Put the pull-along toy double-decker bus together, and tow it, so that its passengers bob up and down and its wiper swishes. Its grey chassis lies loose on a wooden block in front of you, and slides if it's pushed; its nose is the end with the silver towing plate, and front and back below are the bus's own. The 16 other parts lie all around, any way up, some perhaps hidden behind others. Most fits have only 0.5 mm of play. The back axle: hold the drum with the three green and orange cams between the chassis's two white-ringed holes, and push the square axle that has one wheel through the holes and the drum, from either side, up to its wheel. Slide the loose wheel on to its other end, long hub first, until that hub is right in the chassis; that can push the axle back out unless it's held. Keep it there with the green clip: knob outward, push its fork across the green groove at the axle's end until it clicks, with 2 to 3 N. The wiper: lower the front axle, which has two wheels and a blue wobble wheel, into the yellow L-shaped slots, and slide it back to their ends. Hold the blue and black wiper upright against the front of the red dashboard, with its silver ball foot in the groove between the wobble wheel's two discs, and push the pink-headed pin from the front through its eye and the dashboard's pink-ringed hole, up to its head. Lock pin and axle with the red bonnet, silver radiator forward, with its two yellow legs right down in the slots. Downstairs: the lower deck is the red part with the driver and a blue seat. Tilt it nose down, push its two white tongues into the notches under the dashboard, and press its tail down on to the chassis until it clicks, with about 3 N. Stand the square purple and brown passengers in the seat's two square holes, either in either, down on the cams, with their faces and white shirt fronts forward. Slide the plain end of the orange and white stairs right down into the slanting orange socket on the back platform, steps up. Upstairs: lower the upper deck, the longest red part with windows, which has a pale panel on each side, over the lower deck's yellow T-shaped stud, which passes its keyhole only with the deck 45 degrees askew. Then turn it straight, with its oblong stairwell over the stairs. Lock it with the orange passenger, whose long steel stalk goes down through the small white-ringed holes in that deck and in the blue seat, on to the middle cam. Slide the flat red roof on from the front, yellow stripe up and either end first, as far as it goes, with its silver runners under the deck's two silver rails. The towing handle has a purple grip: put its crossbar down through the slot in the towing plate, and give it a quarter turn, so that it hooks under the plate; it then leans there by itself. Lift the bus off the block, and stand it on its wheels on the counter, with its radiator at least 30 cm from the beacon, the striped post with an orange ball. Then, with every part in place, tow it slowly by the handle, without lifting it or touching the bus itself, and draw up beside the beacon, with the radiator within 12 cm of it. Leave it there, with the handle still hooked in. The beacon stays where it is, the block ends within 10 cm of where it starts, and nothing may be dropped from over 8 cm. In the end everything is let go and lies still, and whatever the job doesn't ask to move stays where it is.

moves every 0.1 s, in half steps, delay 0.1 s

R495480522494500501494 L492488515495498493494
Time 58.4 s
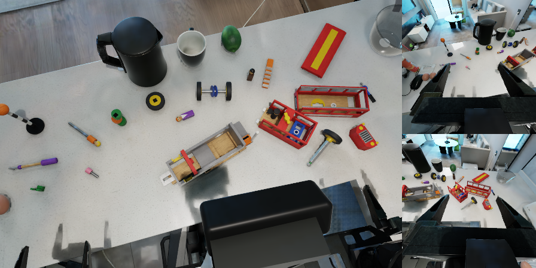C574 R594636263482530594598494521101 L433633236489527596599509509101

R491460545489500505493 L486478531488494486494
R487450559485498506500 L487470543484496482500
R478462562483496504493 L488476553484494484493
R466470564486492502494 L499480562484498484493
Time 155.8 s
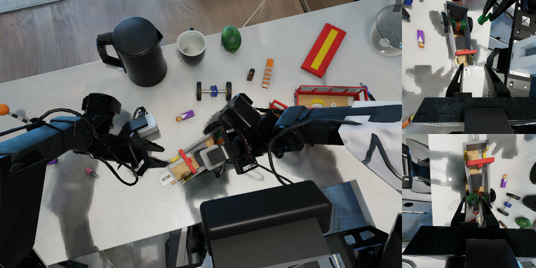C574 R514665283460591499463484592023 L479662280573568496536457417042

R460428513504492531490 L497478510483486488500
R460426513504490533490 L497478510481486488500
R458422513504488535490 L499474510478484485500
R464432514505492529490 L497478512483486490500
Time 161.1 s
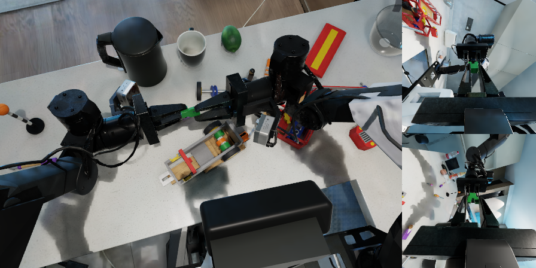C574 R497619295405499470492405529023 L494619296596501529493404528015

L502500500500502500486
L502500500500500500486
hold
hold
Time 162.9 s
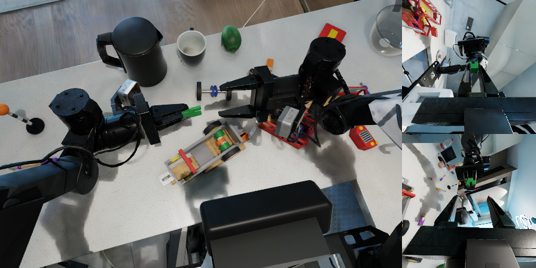C574 R509620302401500486495409542066 L495619296596502528493404528015

R519544496471526490500
R517552490469524488500
R516556486467522486500
R518558482467522486500
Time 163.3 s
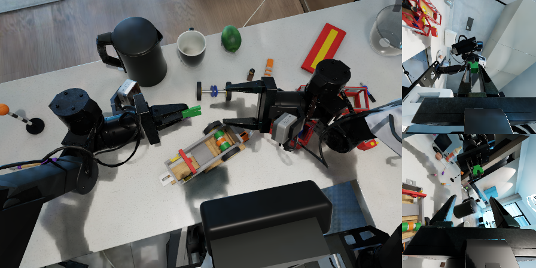C574 R512629302400506505498420560071 L495619296596502528493404528015

R523558479469522486500
R528562471469522486500
R528562467467522486500
R529564463466522484500
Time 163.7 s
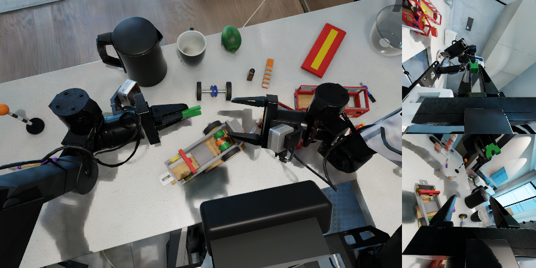C574 R517639298403516519503434575071 L495619296596502528493404528015

R527568463466520484500
R525566459465518486500
R525566457465518486500
R526570453464518484500
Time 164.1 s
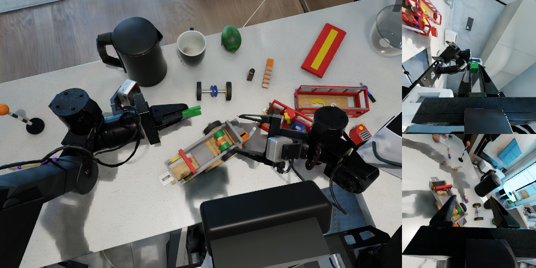C574 R522650292409529528511451587071 L495619296596502528493404528015

R524570449466516484500
R524564453468520484500
R523564456468524482500
R518558466474524485500
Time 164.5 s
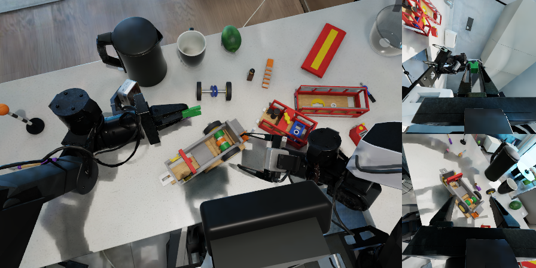C574 R526661284417544534522470593071 L495619296596502528493404528015

R513558473476526485500
R508558481478530485500
R502552486479530487500
R497550492481530488500
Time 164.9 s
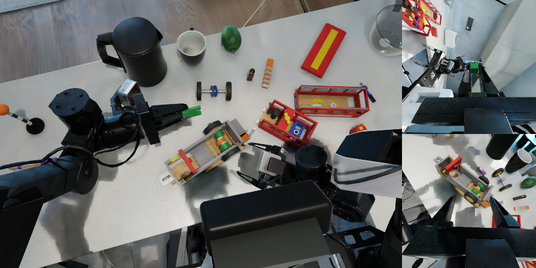C574 R528671281431558544543484589071 L495619296596502528493404528015

R495550495483532488500
R494546497485530488500
R494542497487524490500
R494532499491520493500
